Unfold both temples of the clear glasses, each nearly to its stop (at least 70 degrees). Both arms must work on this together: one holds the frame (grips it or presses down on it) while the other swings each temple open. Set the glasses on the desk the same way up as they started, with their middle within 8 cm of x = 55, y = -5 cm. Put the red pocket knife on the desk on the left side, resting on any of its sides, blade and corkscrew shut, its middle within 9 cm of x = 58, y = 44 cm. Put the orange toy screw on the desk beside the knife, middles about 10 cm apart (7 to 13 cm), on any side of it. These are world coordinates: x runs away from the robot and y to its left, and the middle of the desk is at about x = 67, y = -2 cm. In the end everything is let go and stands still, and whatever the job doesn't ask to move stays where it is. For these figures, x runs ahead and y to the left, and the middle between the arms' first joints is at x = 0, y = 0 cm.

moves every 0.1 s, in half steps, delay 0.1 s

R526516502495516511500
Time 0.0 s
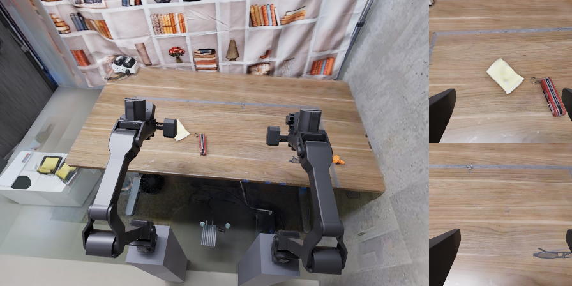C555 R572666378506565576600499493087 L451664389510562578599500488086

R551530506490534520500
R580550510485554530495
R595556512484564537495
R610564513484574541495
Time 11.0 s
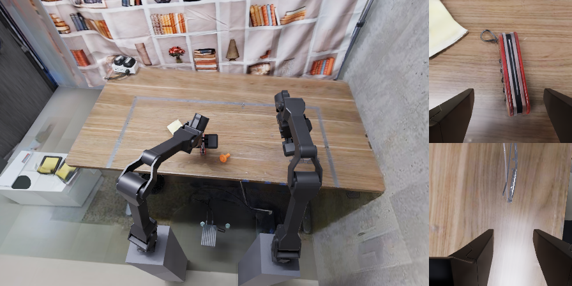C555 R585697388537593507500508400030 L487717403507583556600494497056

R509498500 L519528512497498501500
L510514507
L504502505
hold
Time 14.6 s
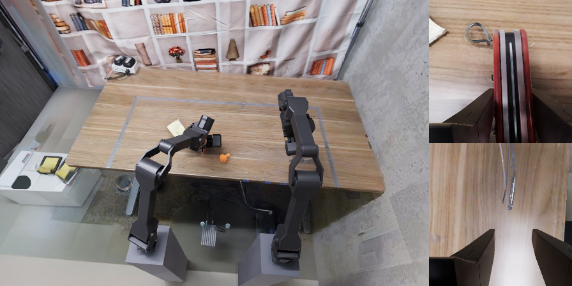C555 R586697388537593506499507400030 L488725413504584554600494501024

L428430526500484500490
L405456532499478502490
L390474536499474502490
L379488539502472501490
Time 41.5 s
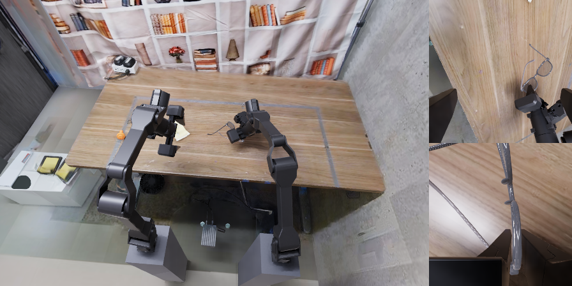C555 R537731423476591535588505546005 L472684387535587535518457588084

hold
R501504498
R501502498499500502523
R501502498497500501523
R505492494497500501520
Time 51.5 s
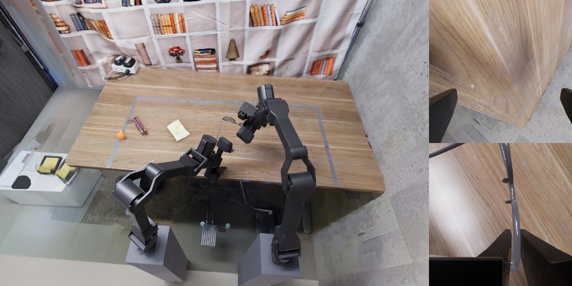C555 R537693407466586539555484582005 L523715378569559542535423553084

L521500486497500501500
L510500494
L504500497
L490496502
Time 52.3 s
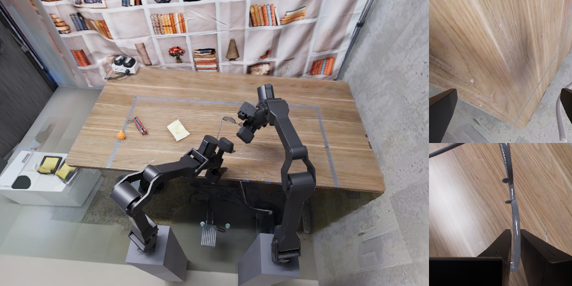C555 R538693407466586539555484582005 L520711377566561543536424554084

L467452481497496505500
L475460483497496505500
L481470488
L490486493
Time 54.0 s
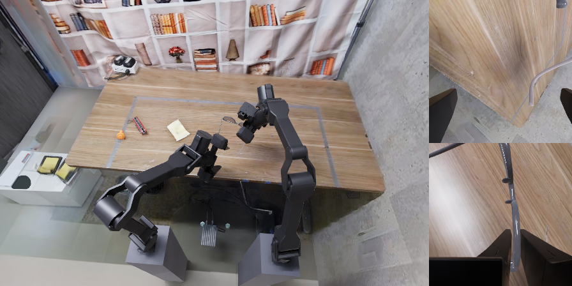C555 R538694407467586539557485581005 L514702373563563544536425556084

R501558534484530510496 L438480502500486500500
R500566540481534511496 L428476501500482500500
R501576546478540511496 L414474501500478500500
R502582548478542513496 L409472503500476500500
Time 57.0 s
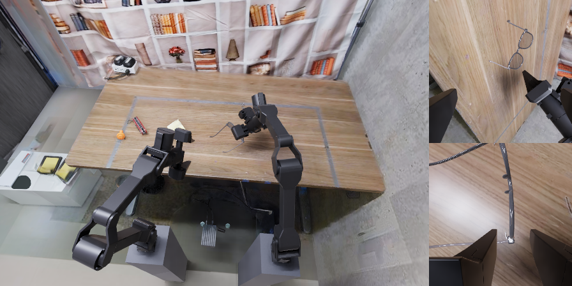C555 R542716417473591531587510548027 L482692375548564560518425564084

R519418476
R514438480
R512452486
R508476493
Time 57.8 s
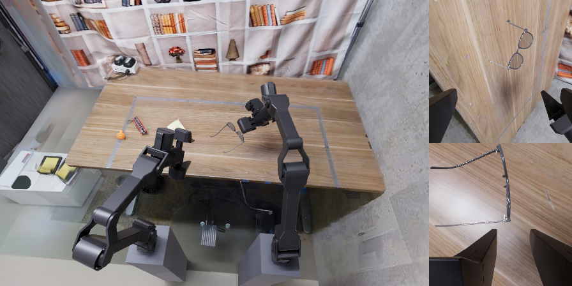C555 R545702413473591531587510548027 L482692375548564560518425564084

hold
hold
hold
hold
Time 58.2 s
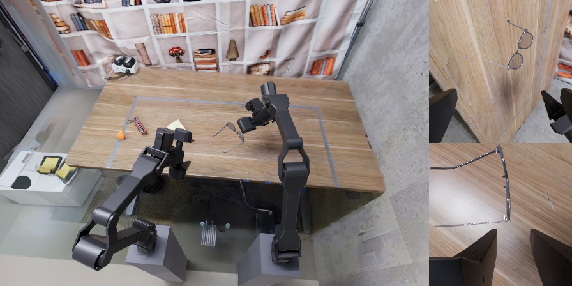C555 R545702413473591531587510548027 L482692375548564560518425564084

hold
hold
hold
hold
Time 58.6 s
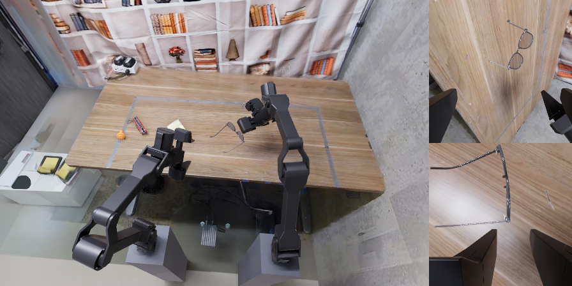C555 R545702413473591531587510548027 L482692375548564560518425564084

hold
hold
hold
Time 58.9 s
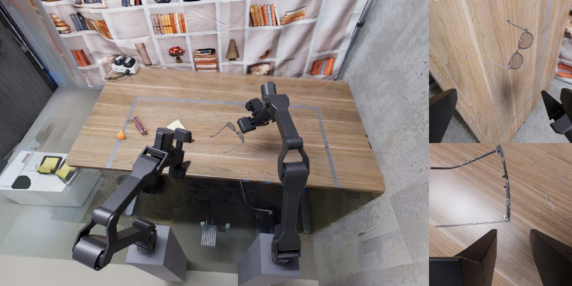C555 R545702413473591531587510548027 L482692375548564560518425564084

hold
hold
hold
hold
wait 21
done
